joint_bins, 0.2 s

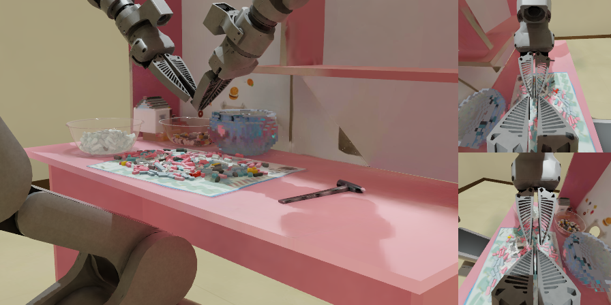R joints 10 -64 -115 -101 47 -1 51, 475 -63 136, -3 71 -70, 99 14 10, 5. L joints -9 62 108 -123 -62 26 -22, 470 -31 156, 16 -70 -70, -99 -13 -10, 18. Camera -276 -986 258, 66 73 -19, 74 -67 0

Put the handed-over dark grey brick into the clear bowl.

128 128 128 128 128 128 128 0 129 127 128 128 128 128 129 40
